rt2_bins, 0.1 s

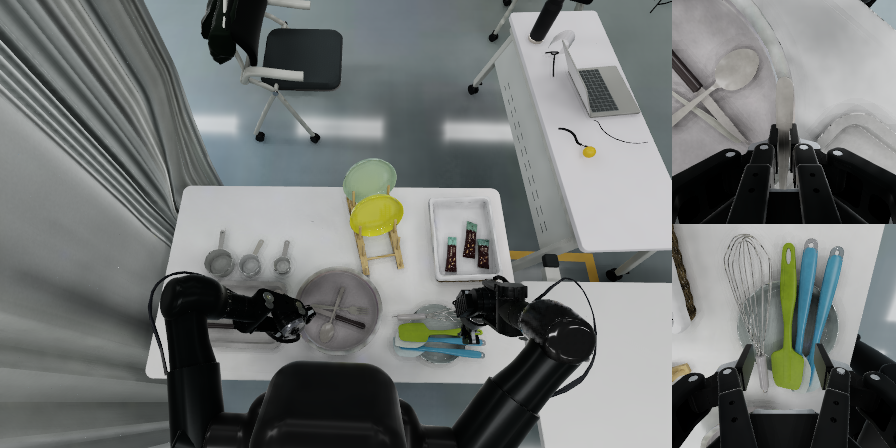R 289 -341 158, 0 0 -100, -100 -4 0, 60. L 269 112 107, 5 -7 -100, -59 80 -8, 11. Camera 75 -9 1268, 41 2 -91, 4 -100 -1

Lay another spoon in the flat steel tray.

0 128 128 128 128 128 128 80 126 144 125 129 128 154 255
